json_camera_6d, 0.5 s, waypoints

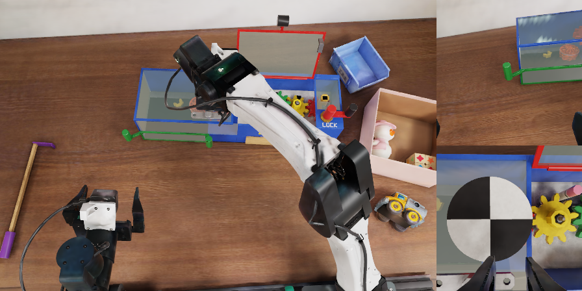R 13 -108 823, 7 -6 100, 100 4 -6, 24. L -217 95 735, -2 -78 63, 99 6 10, 99. Camera 885, -1 -37 -93
{"right": {"position": [0.013, -0.108, 0.823], "rotation": [0.039, -0.997, -0.064, 0.997, 0.043, -0.063], "gripper": 0.024}, "left": {"position": [-0.217, 0.095, 0.735], "rotation": [0.112, -0.624, -0.773, 0.994, 0.058, 0.097], "gripper": 0.099}}

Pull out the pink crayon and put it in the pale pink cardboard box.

{"right": {"position": [0.072, -0.138, 0.828], "rotation": [0.014, -0.969, -0.247, 0.998, 0.028, -0.052], "gripper": 0.024}, "left": {"position": [-0.217, 0.095, 0.735], "rotation": [0.112, -0.623, -0.774, 0.994, 0.058, 0.097], "gripper": 0.099}}
